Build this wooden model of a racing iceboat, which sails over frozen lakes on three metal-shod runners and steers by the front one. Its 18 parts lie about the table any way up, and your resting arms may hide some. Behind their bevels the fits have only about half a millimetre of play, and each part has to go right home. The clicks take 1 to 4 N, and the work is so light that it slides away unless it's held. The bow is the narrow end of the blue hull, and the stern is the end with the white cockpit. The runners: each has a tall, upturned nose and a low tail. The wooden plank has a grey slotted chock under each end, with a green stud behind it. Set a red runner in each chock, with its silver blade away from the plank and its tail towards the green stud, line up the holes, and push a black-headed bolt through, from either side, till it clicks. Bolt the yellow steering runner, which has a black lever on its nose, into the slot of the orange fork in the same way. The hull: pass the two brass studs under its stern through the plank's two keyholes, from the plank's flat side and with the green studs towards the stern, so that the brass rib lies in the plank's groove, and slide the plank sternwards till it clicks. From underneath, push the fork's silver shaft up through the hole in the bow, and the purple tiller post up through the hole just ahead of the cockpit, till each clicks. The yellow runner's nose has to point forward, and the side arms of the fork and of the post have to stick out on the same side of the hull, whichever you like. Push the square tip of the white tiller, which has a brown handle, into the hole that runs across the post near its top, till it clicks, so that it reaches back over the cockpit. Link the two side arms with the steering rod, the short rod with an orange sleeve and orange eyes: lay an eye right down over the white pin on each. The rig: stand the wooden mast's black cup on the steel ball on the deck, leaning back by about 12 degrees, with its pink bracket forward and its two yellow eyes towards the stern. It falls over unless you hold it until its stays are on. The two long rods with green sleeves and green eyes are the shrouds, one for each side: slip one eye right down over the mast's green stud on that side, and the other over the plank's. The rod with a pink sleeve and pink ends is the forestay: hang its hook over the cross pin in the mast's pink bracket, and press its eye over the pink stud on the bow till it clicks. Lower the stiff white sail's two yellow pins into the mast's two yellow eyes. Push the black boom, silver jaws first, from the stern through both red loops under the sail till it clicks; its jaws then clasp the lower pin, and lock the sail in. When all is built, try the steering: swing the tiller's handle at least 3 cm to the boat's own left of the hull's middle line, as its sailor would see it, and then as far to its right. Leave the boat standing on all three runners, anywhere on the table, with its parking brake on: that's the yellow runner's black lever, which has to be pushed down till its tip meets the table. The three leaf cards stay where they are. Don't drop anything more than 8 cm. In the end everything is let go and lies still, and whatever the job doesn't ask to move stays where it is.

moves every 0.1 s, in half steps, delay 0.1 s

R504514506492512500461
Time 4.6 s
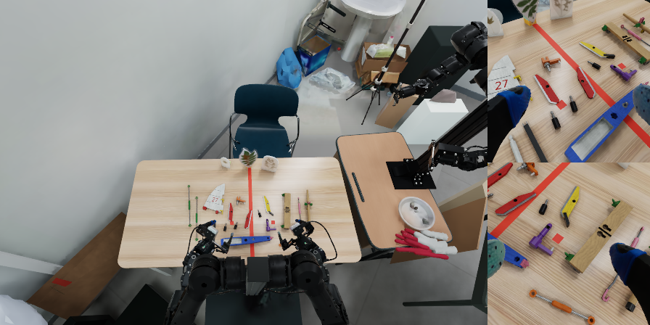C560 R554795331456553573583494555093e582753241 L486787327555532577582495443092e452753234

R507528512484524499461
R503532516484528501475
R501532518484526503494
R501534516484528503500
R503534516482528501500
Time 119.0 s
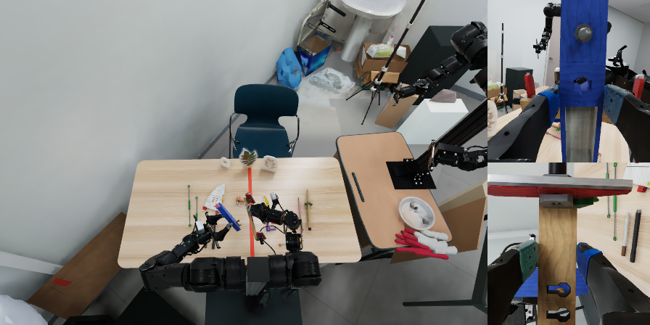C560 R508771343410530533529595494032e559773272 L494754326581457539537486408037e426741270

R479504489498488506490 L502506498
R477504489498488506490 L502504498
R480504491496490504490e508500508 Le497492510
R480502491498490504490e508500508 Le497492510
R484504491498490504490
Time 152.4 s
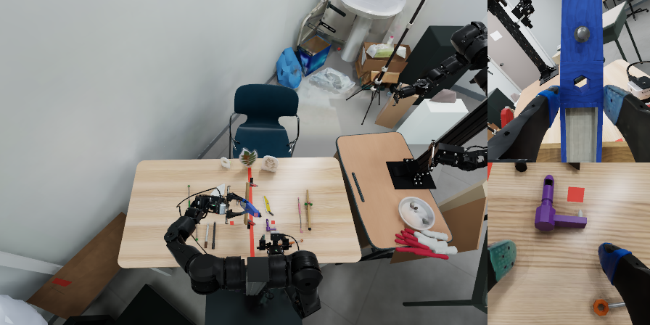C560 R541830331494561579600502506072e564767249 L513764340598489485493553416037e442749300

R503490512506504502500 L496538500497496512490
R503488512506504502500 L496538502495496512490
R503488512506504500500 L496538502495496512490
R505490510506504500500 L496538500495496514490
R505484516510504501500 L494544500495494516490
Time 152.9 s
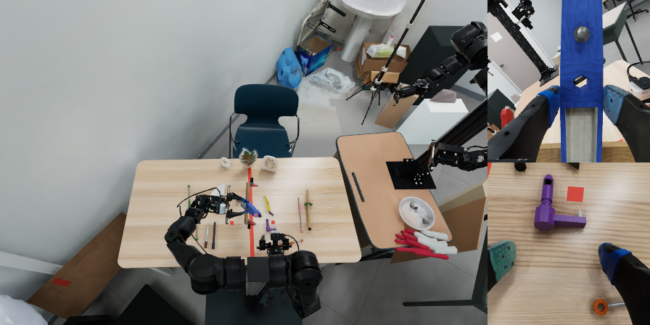C560 R541830331494562579600502506072e564767249 L513764340598488485493553416037e442749300

R507478520512506501500 L492550500495494518490
R509476521514508501500 L492552500495494518490
R507480518512506501500 L492550500495494518490
R505486514508504500500 L490552499495494518490
R505488512506504500500 L490556497495494520490
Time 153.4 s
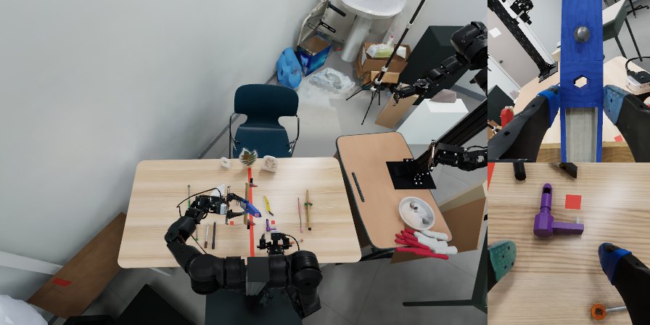C560 R541828332495559581600501505072e565767249 L513766340599491486493553415037e442749300

R505488512506504500500e512502509 L490558497493494520490
R505486512508504500500e512502509 L490552497493494518490
R501486512508502500500 L492546498495494516490
R501488512508504502500 L492542500495496516490
R503488512506504502500 L492540498495496514490
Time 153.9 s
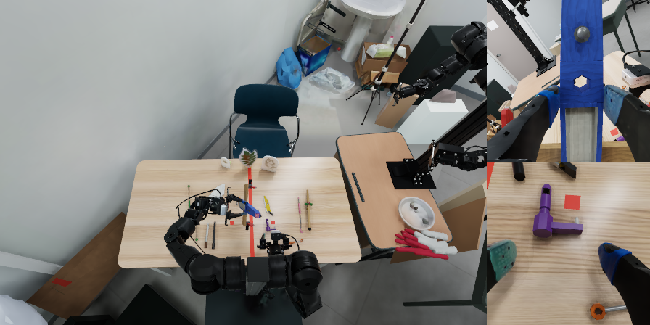C560 R541828332496559581600501504072e566767249 L513768340599494487492551414037e442749299

R505488512506504500500 L492538500497496514490
R505488512508504500500 L492538500497496514490
R505488512506504500500 L492538500497496514490
R503488512506504500500 L492538500497496514490
R503488512506504500500 L492540500497496514490
R503488512508504502500 L494530498495498510490
R503488512508504502500 L498518498498498506490
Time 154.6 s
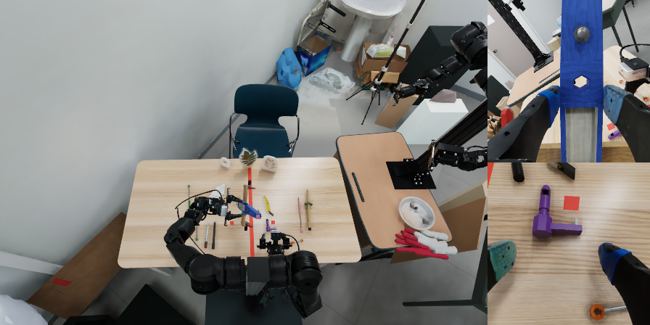C560 R542828332496559581600501504072e566767249 L512771340599498488491550414037e442749299

R503490512506504500500 L498514498
R503490512506504500500 L498514498
R503488512506504500500 L498512500
R503490510506504502500 L498512500
R503490510506502502500 L498512500
R505490510506502500500 L498512500
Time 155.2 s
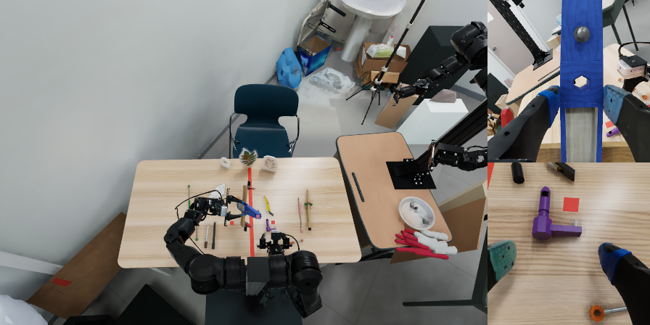C560 R542828332496558581600501504072e566767250 L512772340599498488491550414037e442749299

R505490510506504500500 L498512500
R505490510506504500500 L498510498
R503490510506504500500 L498508498
R503488510506504500500 L498506498
R503488512506504502500
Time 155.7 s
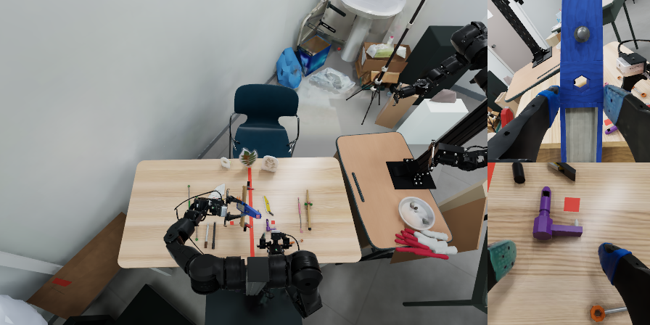C560 R542828332496558581600501504072e566767250 L512773340599499489491550414037e442750299

R503490510506504502500
R503490510506504500500
R505490510506504500500
R503490510506504500500
R503490510506504502500
R503490510506504502500
R503494518508504500500
R503500528508504500500
R500504532508506502500
R498502534508506502500
R500504530508506502500
